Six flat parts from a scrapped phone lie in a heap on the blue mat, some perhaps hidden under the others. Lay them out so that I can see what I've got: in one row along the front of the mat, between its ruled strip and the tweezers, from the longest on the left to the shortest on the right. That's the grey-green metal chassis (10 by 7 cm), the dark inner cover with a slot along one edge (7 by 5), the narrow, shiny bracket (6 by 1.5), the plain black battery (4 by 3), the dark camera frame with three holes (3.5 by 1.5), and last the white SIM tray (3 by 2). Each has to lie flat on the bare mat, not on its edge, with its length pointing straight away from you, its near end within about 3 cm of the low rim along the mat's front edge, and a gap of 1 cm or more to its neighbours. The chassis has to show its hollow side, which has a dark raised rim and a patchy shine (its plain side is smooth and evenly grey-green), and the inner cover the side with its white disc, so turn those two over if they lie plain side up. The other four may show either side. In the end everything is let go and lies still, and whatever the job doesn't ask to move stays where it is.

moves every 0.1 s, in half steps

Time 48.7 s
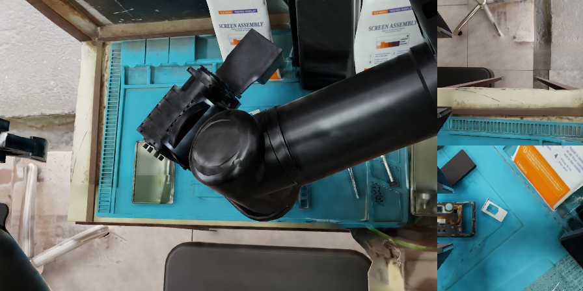C572 R461676285500600500576500435059e538596277 L385660281500600501600500498077e320578241

R501528496
R501520498
R501516498
R499510498
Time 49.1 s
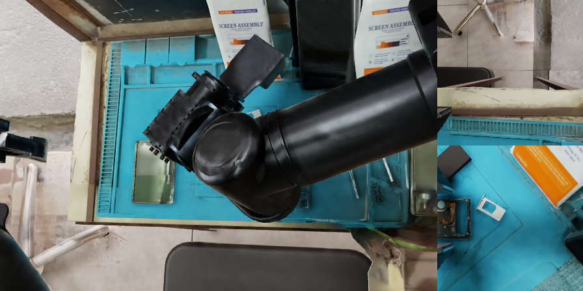C572 R461679285501600500576500435059e537597277 L385660281500600501600500498077e320578241

R499506498
R499504498500500500480
R500502500500500500480
R500502500500498500486
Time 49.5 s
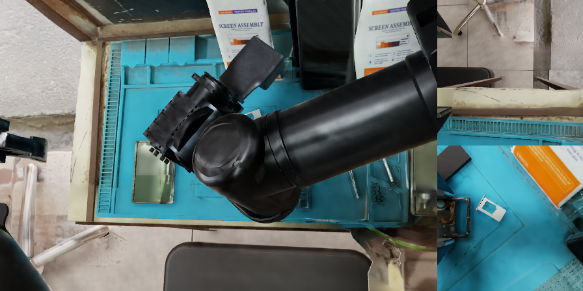C572 R461680285500600500576500435046e537598277 L385660281500600501600500498077e320578241

R501502498500500500493
R502502499500500500493
R501502498500500500493
R502490499
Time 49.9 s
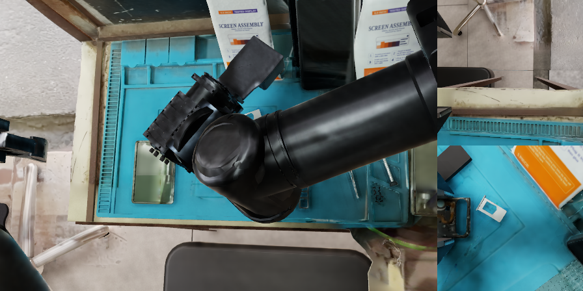C572 R461680284500600500576500435046e537597277 L385660281500600501600500498077e320578241

R502478499
R501456502
R499442504
R498460507
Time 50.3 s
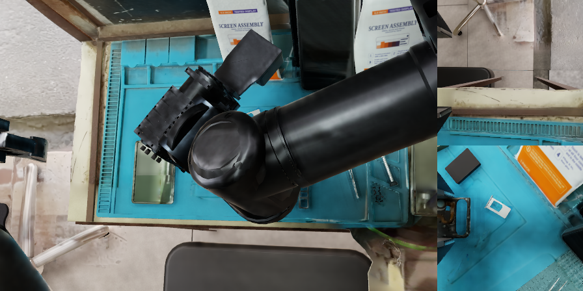C572 R461672284501600500576499435046e538595277 L385660281500600501600500498077e320578241

R498484507
R501496504
R501496504
hold
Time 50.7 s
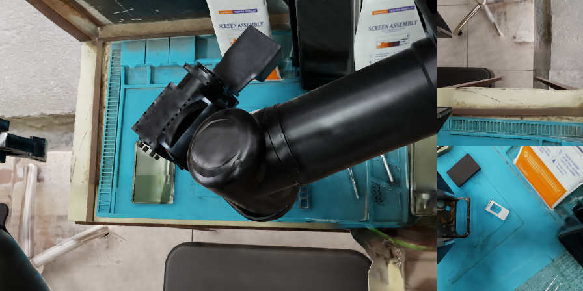C572 R461671284500600500576500435046e538594278 L385660281500600501600500498077e320578241

hold
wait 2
R493498491500486500490
R487498485500472500490
R479498477500464500490
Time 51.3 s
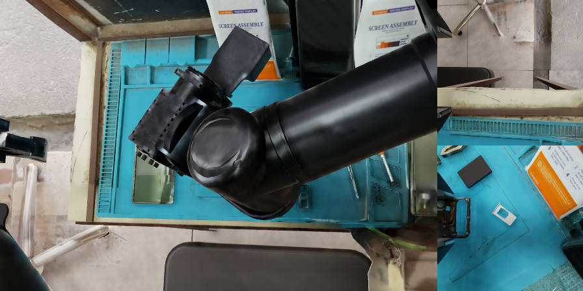C572 R459671282500600500584500446046e538592279 L385660281500600501600500498077e320578241

R471496473500462500490
R468498470500460500490
R468502470500460500490
R471506471499460498490
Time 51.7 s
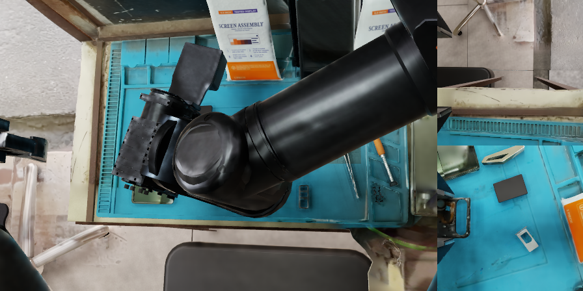C572 R453671275500600499596499472046e533590282 L385660281500600501600500498077e320578241

R469506471502460499490
R474514476502464499490
R480520483500468500490e467486516
R490516493500482500490e476486511
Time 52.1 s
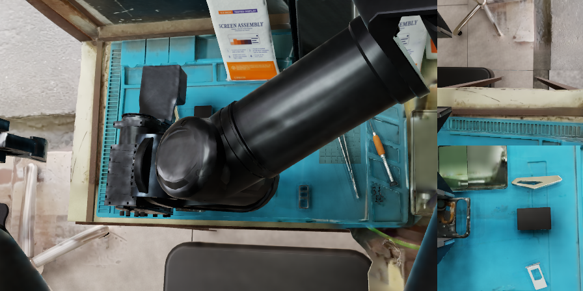C572 R448673271500600499600500496046e527588284 L385660281500600501600500498077e320578241

R498516501502494499490
R500520500
R499520498
R499514496
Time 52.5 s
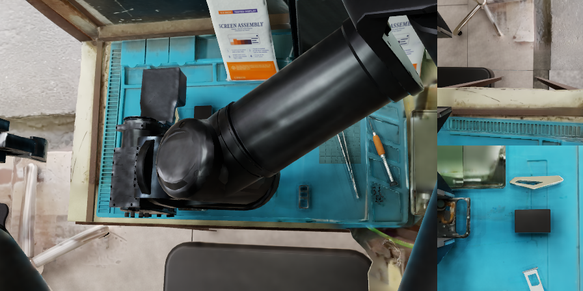C572 R448676271501600500600499497046e525588285 L385660281500600501600500498077e320578241

R497512497
R497514497
R499516496
R499514496
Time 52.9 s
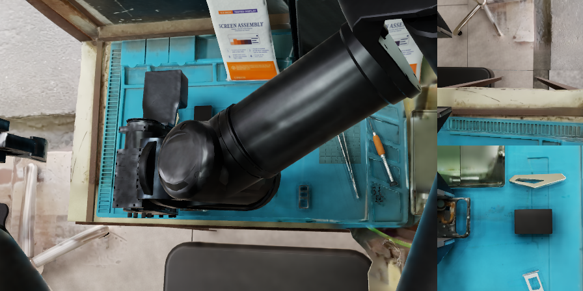C572 R448678271501600500600499497046e525589285 L385660281500600501600500498077e320578241

R499512496
R497508497
R499506496
R499504496498500501514
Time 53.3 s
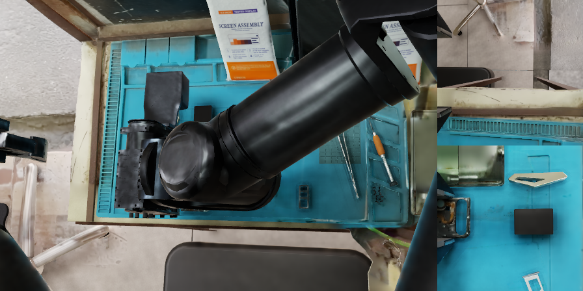C572 R448679271501600500600499497047e525589285 L385660281500600501600500498077e320578241

R499504496498500501508
R498504499
hold
hold
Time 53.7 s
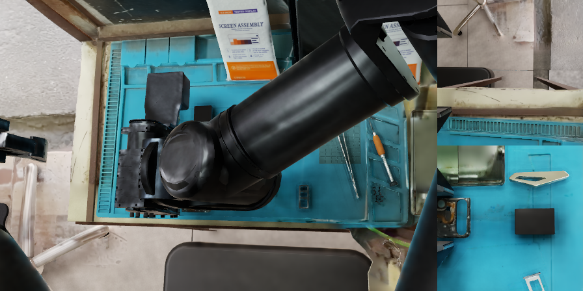C572 R448680271501600499600499497054e525589285 L385660281500600501600500498077e320578241

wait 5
R500486500
R500472500
R496454522502500499476
R490446545502500499476
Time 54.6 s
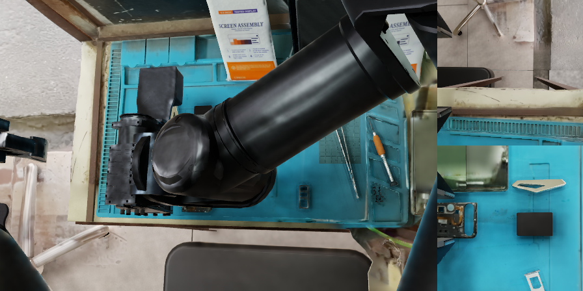C572 R447674272501600498600499498040e525587285 L385660281500600501600500498077e320578241

R482460568504500501484
R479480579
R483492563
R482496555e492510500
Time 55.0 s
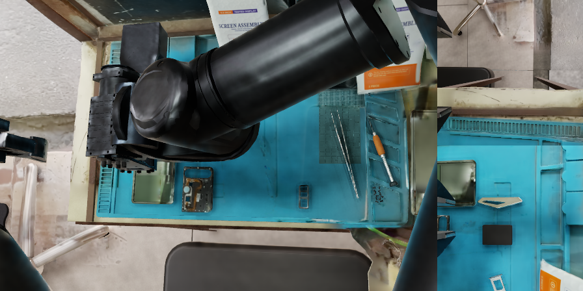C572 R443670285501600500600499498031e523583287 L385660281500600501600500498077e320578241

R485502550e491516498
R487506541
R489504532
R491502526
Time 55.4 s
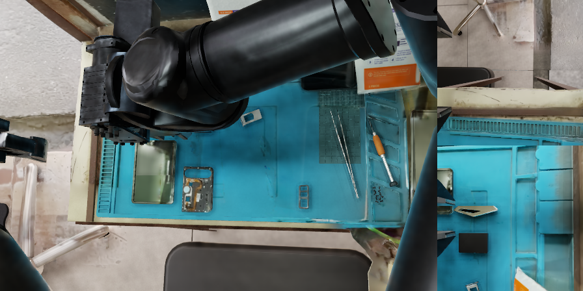C572 R441671292500600500600500498031e521585287 L385660281500600501600500498077e320578241

R493502521
R495500518e497512497
R494500516e499514496
R497502511
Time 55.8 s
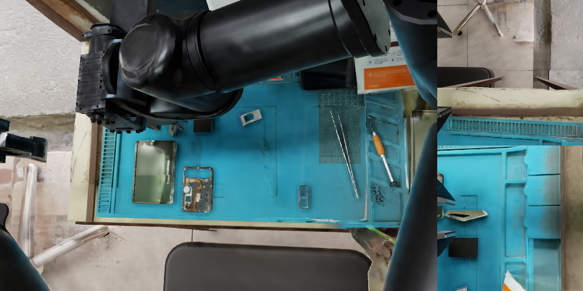C572 R440671296500600500600500498031e520587287 L385660281500600501600500498077e320578241

R499502513
R498502513
R496502514
R496500509
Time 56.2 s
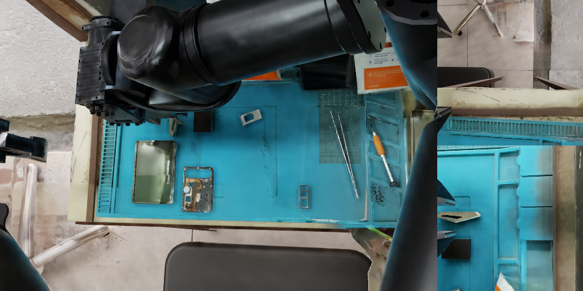C572 R439671298500600500600499498031e519587287 L385660281500600501600500498077e320578241

hold
hold
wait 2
R500514500
R500528500
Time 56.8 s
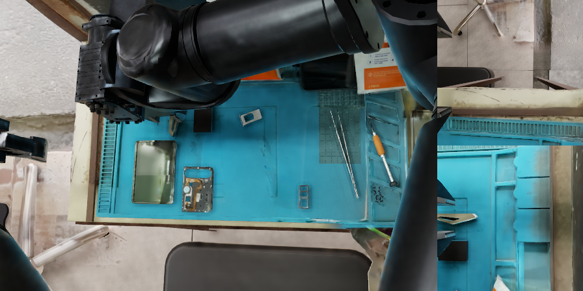C572 R439672299500600500600500497031e518587287 L385660281500600501600500498077e320578241

R501534498
R501530498
R501520498e502524491
R503516497e504522493
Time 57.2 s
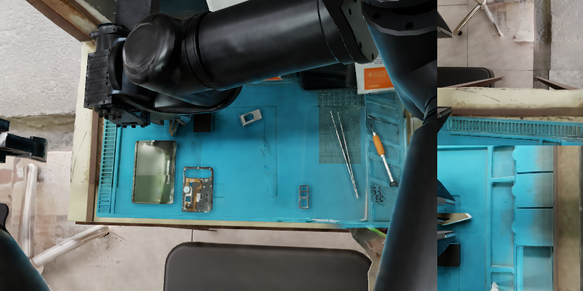C572 R438677299500600500600500498031e517590286 L385660281500600501600500498077e320578241

R503512495
R504508499
R502504501502502499476
R502504501502502499476
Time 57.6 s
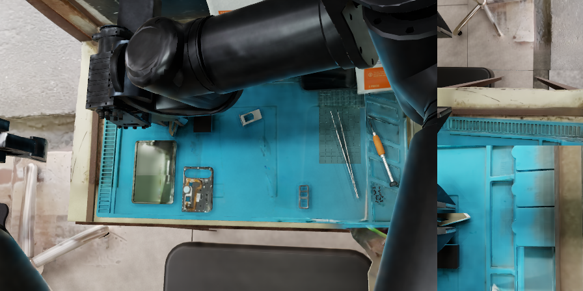C572 R438678299500600501600500497018e517592286 L385660281500600501600500498077e320578241

R503504497500500500486
R503502497500500500494
R504502499500500500494
R502502499500500500494
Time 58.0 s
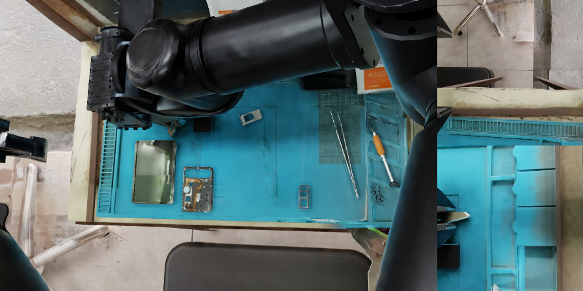C572 R439678298500600501600500497014e518592286 L385660281500600501600500498077e320578241

R502490499
R502478499
R499456502
R498442507
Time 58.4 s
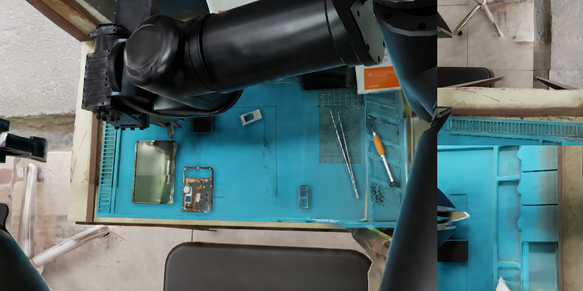C572 R439673297501600500600499497014e519590286 L385660281500600501600500498077e320578241

R496460509
R498482509
R499494504
R499494504
R499494502
R499494502
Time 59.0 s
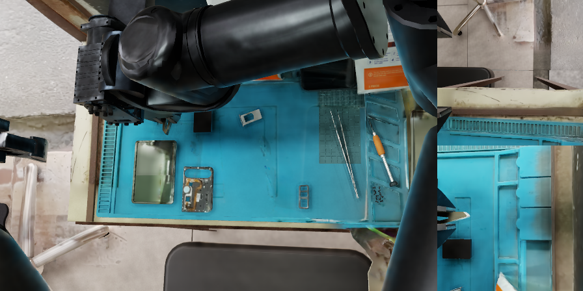C572 R439670298500600500600500497014e520588286 L385660281500600501600500498077e320578241

R499496502
R499498502
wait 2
R513498486
R525496472
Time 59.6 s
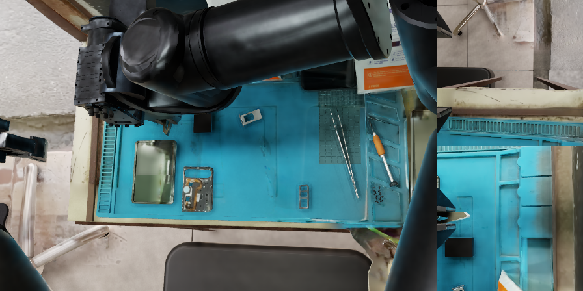C572 R440669297500600501600500497014e522588286 L385660281500600501600500498077e320578241

R541498455
R549500446
R539502455
R539504454
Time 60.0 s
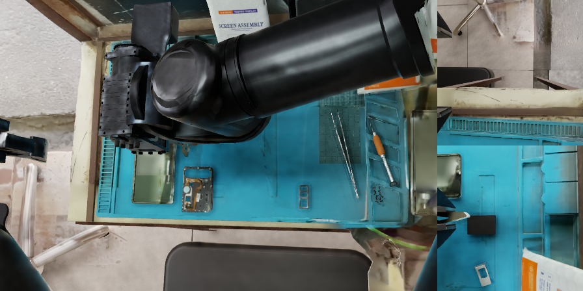C572 R448669288500600501600500497014e530588283 L385660281500600501600500498077e320578241

R545504447e538488489
R539506454e529482494
R540504457
R543504454
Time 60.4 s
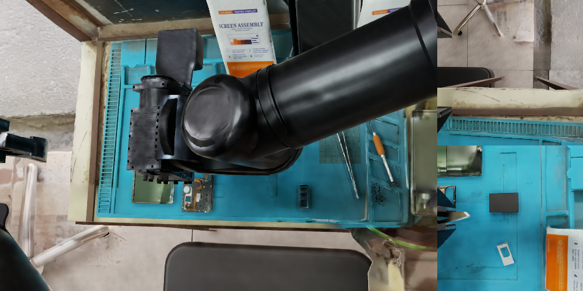C572 R456669279500600501600500497014e537586281 L385660281500600501600500498077e320578241

R539506455
R531514464
R524518468e513496494
R520520469e508494498
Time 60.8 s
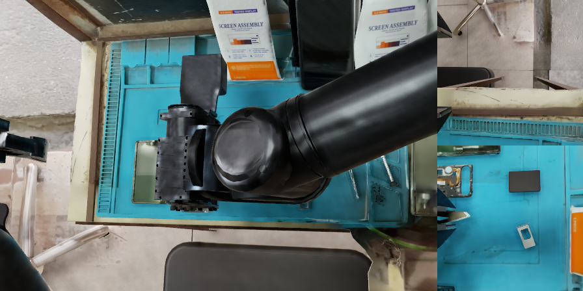C572 R462672273500600501600500497014e542586279 L385660281500600501600500498077e320578241

R512510484
R505512494
R500516500
R501520498
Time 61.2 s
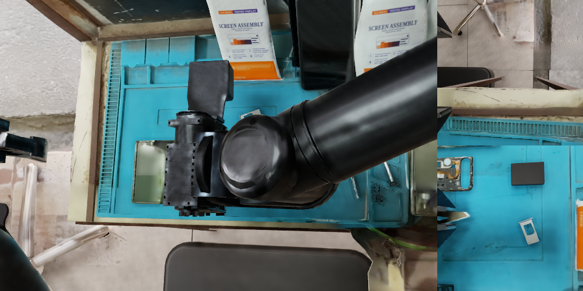C572 R463674272500600501600500497014e542586279 L385660281500600501600500498077e320578241

R498514494
R498512494e490498507
R498514494e490496507
R499514498
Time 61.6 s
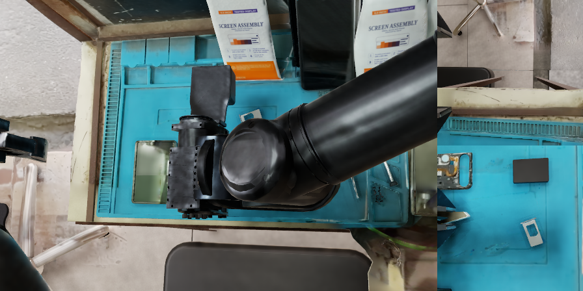C572 R463677271500600501600500497014e541586279 L385660281500600501600500498077e320578241

R500510500
R499508498
R499510496
R499508496498498501514
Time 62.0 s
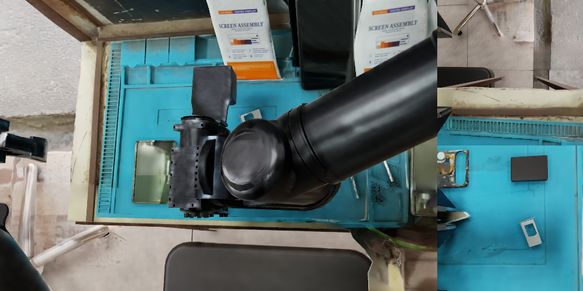C572 R463678272500600501600500497015e540586279 L385660281500600501600500498077e320578241

R499504496498498501510
R499502496500500500507
R497502497
R498502494
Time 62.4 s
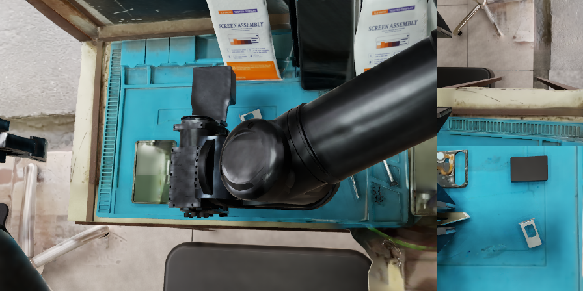C572 R463678272500600501600500497023e540586279 L385660281500600501600500498077e320578241

R501502496
hold
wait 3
R500486500
R500472500
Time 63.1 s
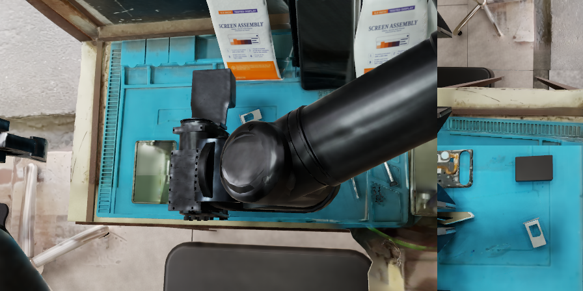C572 R463677271500600500600500497023e540586280 L385660281500600501600500498077e320578241

R488456524500500500518
R480448545500500500518
R469464567504500501512
R465482573
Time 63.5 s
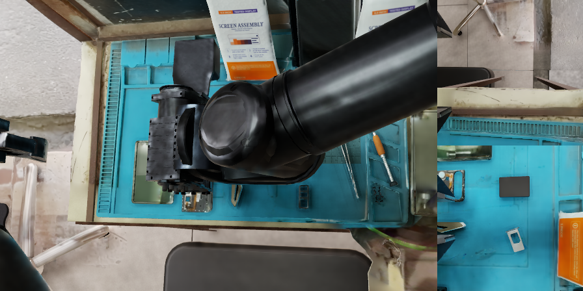C572 R460670278501600499600499498040e538582281 L385660281500600501600500498077e320578241

R470492561
R472498556
R475504551
R476504546
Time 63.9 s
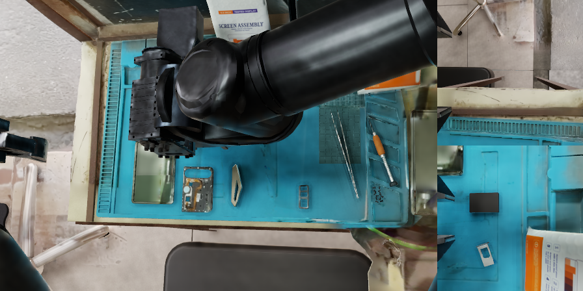C572 R455670289501600500600499498040e533581284 L385660281500600501600500498077e320578241

R480502539e485512504
R485500527e492514500
R488502518
R490502515
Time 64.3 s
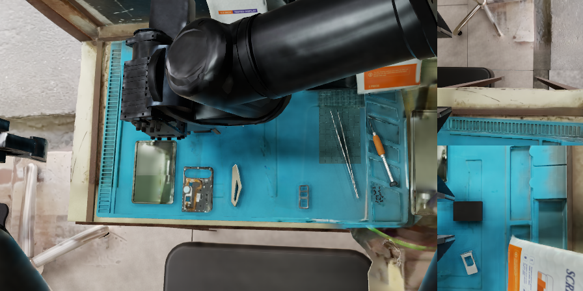C572 R452671294501600501600499498040e530583285 L385660281500600501600500498077e320578241

R490502517
R491500513
R491500513
R491500513
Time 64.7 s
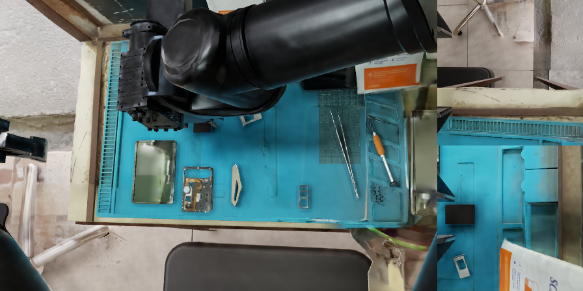C572 R451671296501600500600499498040e529583285 L385660281500600501600500498077e320578241

R491500513
R492500509e498512499
R495498504e501512498
R498500501
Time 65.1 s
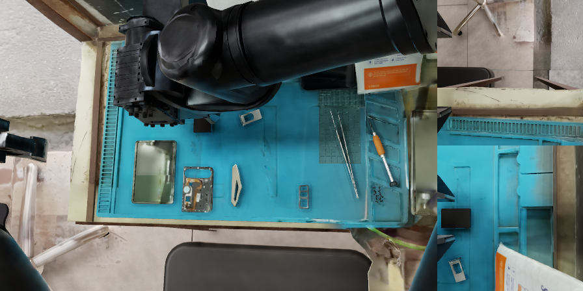C572 R450671297501600500600499498040e528584285 L385660281500600501600500498077e320578241

hold
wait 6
R500514500
R500530500
R499534496
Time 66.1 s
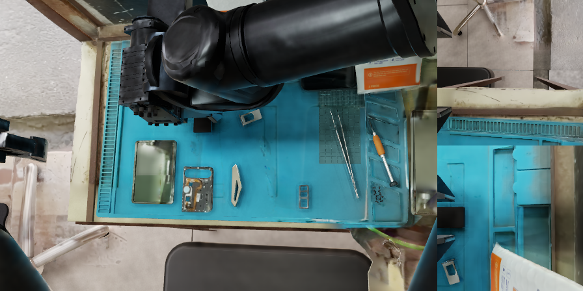C572 R450675298500600501600500497040e528586285 L385660281500600501600500498077e320578241

R498528494
R497520497
R497514497
R497510497
